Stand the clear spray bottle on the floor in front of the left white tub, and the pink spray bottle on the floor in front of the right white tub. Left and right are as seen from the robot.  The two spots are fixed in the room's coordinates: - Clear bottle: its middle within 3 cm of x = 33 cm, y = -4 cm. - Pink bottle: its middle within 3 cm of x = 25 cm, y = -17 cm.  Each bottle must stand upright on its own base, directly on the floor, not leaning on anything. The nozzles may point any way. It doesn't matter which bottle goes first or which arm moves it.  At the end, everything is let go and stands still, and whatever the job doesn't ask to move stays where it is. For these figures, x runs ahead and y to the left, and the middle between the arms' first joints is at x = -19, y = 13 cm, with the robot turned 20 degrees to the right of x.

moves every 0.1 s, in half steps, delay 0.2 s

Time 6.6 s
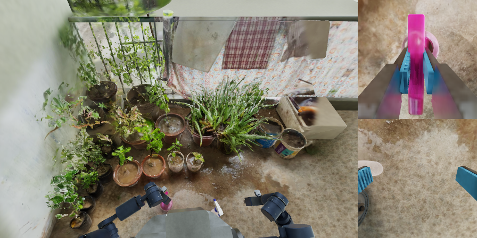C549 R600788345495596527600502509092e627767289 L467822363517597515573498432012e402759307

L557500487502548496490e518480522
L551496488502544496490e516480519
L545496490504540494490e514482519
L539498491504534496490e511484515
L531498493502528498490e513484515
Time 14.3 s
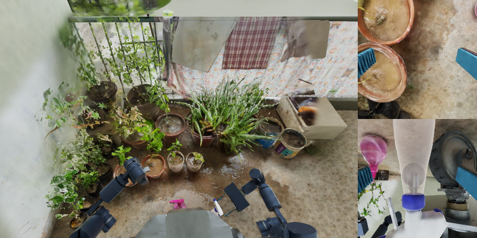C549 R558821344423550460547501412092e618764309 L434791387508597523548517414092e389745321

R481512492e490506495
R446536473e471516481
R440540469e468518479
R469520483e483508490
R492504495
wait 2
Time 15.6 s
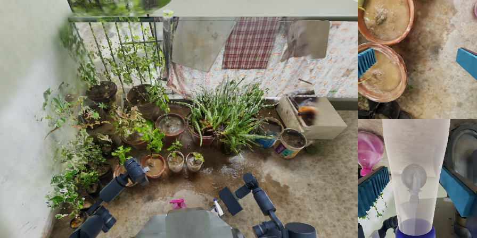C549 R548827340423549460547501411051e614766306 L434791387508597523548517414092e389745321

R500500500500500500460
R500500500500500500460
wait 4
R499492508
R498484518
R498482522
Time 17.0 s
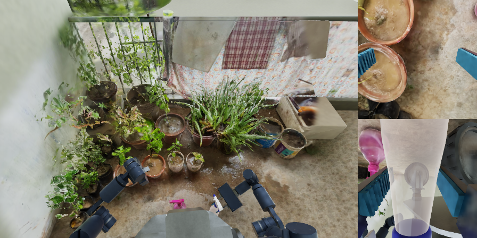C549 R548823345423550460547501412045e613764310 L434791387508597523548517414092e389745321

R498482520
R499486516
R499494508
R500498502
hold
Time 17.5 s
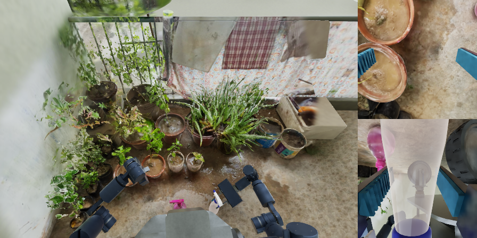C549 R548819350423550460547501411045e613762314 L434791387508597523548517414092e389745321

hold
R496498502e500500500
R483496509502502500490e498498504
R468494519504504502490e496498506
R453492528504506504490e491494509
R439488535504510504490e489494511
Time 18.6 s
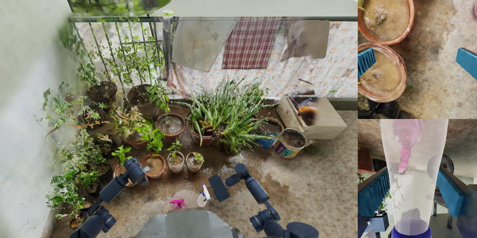C549 R526814362416547472535508407045e609759319 L434791387508597523548517414092e389745321

R396468545499522508490e478486518
R394470543497522508490e474482522
R398474541495524508490e472482522
R404478540495528508490e472482520
R410484538494528505490e472482518
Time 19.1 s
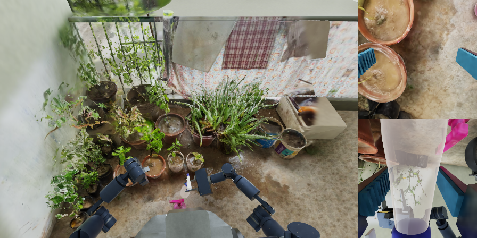C549 R498806374409540490515509402045e602755325 L434791387508597523548517414092e389745321

R420492539490530503490e466480519
R432498538490532503490e468480517
R445510535490532501490e469482515
R457518536490532497490e467482513
R471526536492532495490e467482511
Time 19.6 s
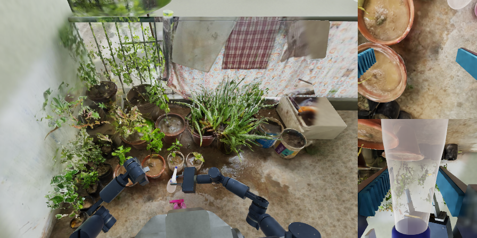C549 R476804385408537514486501401045e594750330 L434791387508597523548517414092e389745321

R483532535492532495490e469482509
R497536534493532493490e471484508
R509536535495532492490e473486508
R517534536499530492490e475486506
R523532532499530492490e478490502
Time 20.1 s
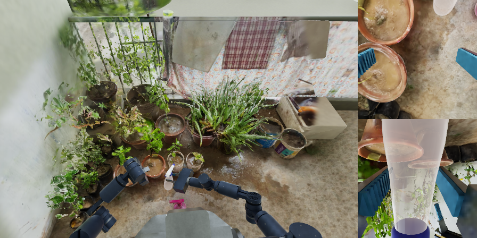C549 R472812395418543538455495411045e586745332 L434791387508597523548517414092e389745321

R530530529501526492490e480490502
R532526527499524494490e484492503
R530520523503518492490e486492501
R527516518501516494490e488494501
R519510514500512496490e492496501
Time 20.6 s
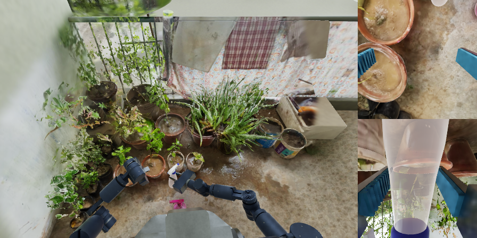C549 R479821403433549557434498425045e581742333 L434791387508597523548517414092e389745321

R511506507500506498490e494498499
R504502502e498500500
hold
hold
hold
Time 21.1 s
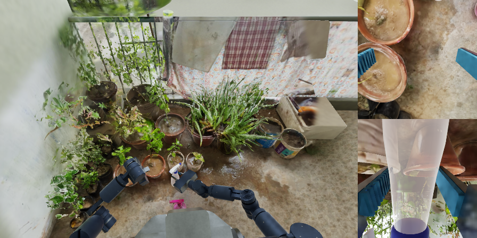C549 R482823405439550561429500429045e579742333 L434791387508597523548517414092e389745321

hold
R500512500
R500522500502502502490
R500516498
R500512498
R498510500
R500508500500500500522
R498502498500500500522
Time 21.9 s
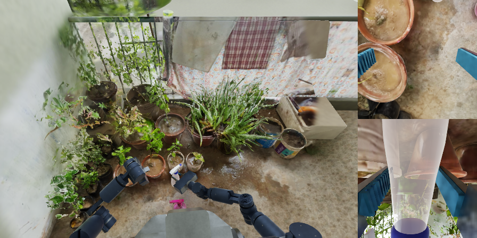C549 R482826405439549562429500430045e577745330 L434791387508597523548517414092e389745321

R500500500500500500515
hold
hold
hold
R507494493500500500512
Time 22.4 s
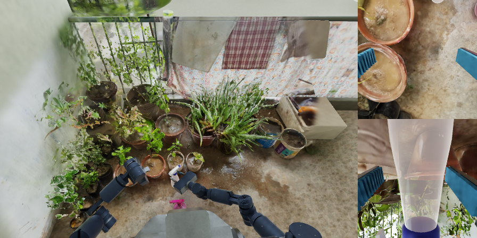C549 R482827405439549562429500430067e576746329 L434791387508597523548517414092e389745321

R511490487500500500512
R513490487
R517490491
R513492489
R513492493
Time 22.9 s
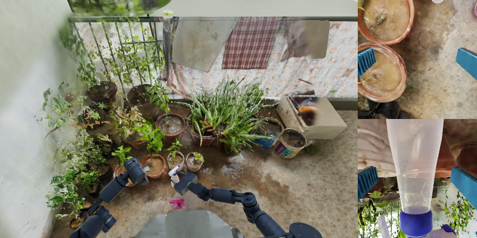C549 R483824402439549562429499430079e581745332 L434791387508597523548517414092e389745321

R508494495
R511490493500500500513
R515484487500500500513
R515480487
R515480489
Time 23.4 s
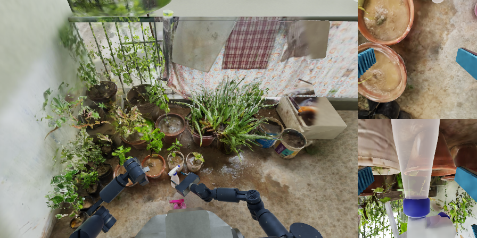C549 R486822399438549562429499430091e587744334 L434791387508597523548517414092e389745321

R513486491
R508494497
hold
hold
hold
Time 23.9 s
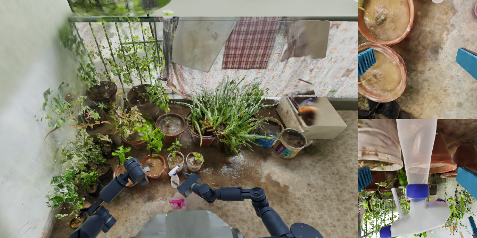C549 R489818397439549562429499430093e593742337 L434791387508597523548517414092e389745321

R496498496500496500500e502496502
R485492485502484500500e509490507
R475486470502470500500e519486512
R474484452502458500500e527480516
R482484432502450496500e534472521
R495490417501446492500e536470521
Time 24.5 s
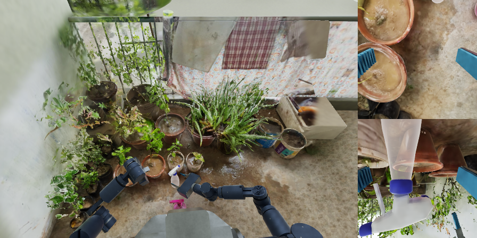C549 R485816392429548551441500419093e595739339 L434791387508597523548517414092e389745321

R514498409497444490500e538468519
R534506407497446488500e539468517
R548510412497452486500e537472513
R553512424497460486500e529474511
R549512444499468486500e523480508
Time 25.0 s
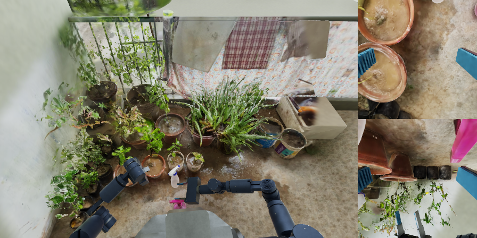C549 R488816367417555510489501401093e605731343 L434791387508597523548517414092e389745321

R531506469497482492500e514490503
R511502489500492498500e504496500
hold
hold
hold
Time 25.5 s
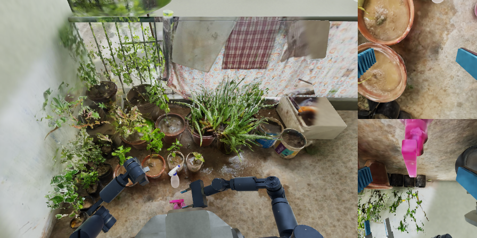C549 R496817356421561493509500400093e609728345 L434791387508597523548517414092e389745321

hold
R494506501e492504499
R481520506500498498500e474518494
R465532505e459536484
R458536498500496500500e454544480
R464536495e456538478
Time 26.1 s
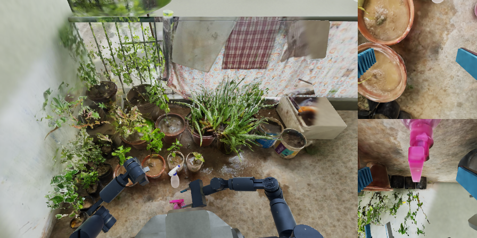C549 R494821358422563493509500400093e606730344 L434791387508597523548517414092e389745321

R477524492e471526483
R490508495e489510493
hold
hold
hold
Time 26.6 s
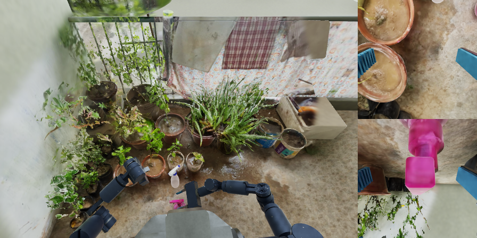C549 R488827358422562492511500401093e598737340 L434791387508597523548517414092e389745321

hold
R500500500500500500460
R500500500500500500460
R500500500500500502460
R500500500500500500460
R500500498500500500460
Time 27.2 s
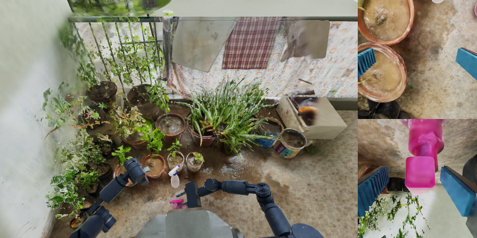C549 R487827358422562492511500401049e598737340 L434791387508597523548517414092e389745321

R500500500500500500476
R500500500500500500487
R500500500500500500488
R500500500500500500488
hold
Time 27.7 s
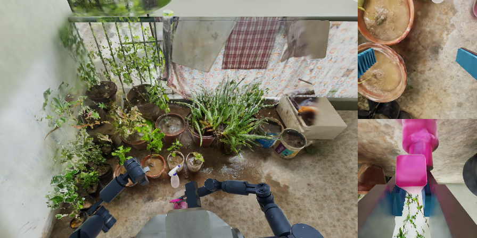C549 R487826358422562492510500401013e599737340 L434791387508597523548517414092e389745321

R500488500
R500476500
R500472502
R502474502
R500472502
R500474502
R500486502e510496501
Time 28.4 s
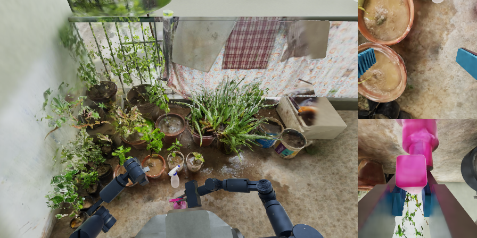C549 R487820357422562491512500401013e600732343 L434791387508597523548517414092e389745321

R500496502e506506497
hold
hold
hold
R529504559500516500490e520506496
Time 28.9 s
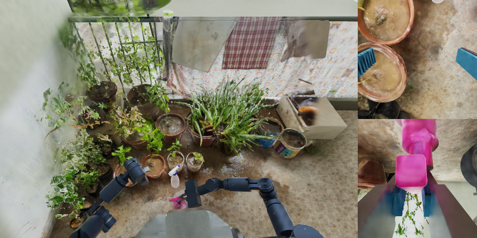C549 R487818357422562491511500401013e603731344 L434791387508597523548517414092e389745321

R609514684500552502490e563514487
R690524759500576500490e590516478
R684522700498564498490e574512478
R585510580500528500490e533504489
R515502511
hold
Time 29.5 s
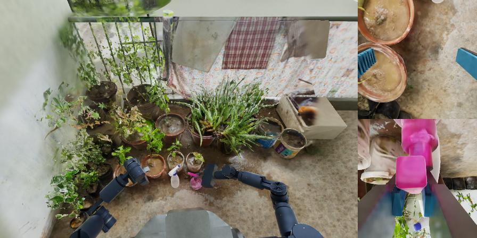C549 R520822401426562526467501406013e616733340 L434791387508597523548517414092e389745321

hold
hold
R498512500
R498524500498498500490
R498516498
R500510500
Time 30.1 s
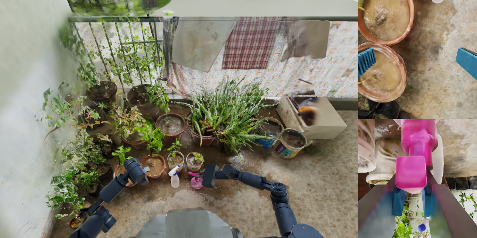C549 R521824402426562527466500406013e616735340 L434791387508597523548517414092e389745321

R500510500
R498506498500500500525
R500502500500500500525
R500500500500500500514
hold
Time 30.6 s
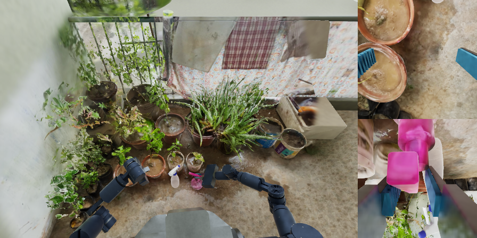C549 R520826402426562526466500406031e614737338 L434791387508597523548517414092e389745321

hold
hold
R508492497500500500527
R517484493500500500527
R523484494500500500510
R524484496
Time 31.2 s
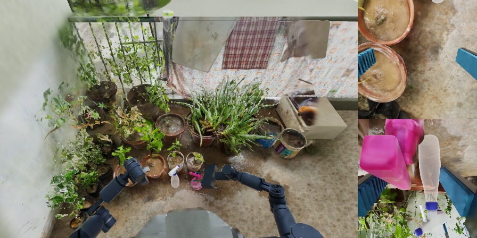C549 R520824400425562526467499406060e616736339 L434791387508597523548517414092e389745321

R518486496
R518486498500502498527
R518482496500502498527
R519478494502500500510e531492493
R520480496e531496489
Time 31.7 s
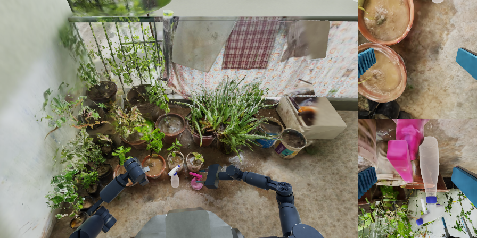C549 R525820399426562526466499406088e623732339 L434791387508597523548517414092e389745321

R516484495
R508494499
hold
hold
hold
